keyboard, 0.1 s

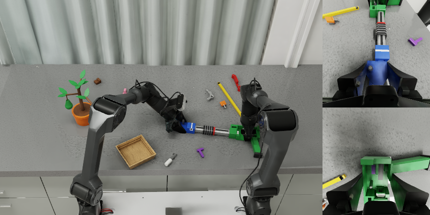R 342 1039 928, 11 99 1, -14 2 -99, 58. L 90 1051 970, 66 74 -11, -16 0 -99, 46. Camera 1065, 0 70 71, 100 0 0

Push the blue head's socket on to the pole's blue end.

R> x40 L> r1 z20
